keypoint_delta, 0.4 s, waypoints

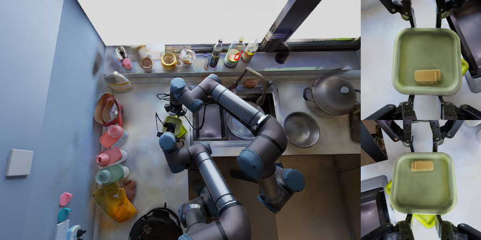R -38 1125 316, -7 97 -24, -96 0 27, 39. L -75 1132 184, -4 97 25, 96 11 -27, 38. Camera 1339, 0 97 25, 100 0 0

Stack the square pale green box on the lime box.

R518510508506500499497500500 L520507514504501503495499504
